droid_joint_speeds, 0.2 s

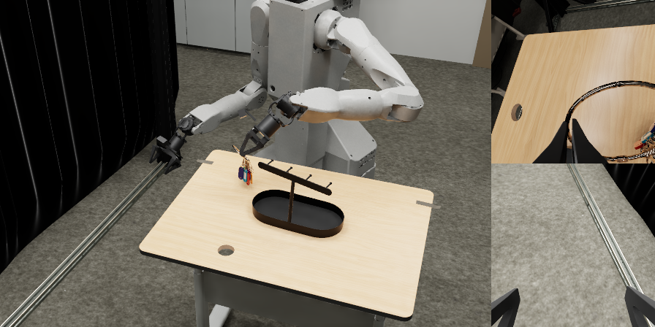R joints 5 -8 0 98 0 -40 1, 607 -280 -215, 79 -6 -61, 3 -99 14, 89. L joints 59 64 -54 -98 27 39 29, 730 313 161, 74 -28 -61, -64 -55 -54, 4. Torso joints -625. Base. Camera 1947 1434 1197, -62 -56 -55, -67 74 0

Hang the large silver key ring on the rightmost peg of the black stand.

[0.00, 0.00, 0.00, 0.00, 0.00, 0.00, 0.00, 0.01, -0.52, 0.25, 0.45, -0.32, 0.63, -0.03, -0.96, 1.00, 0.000, 0.000, 0.000, 0.00]
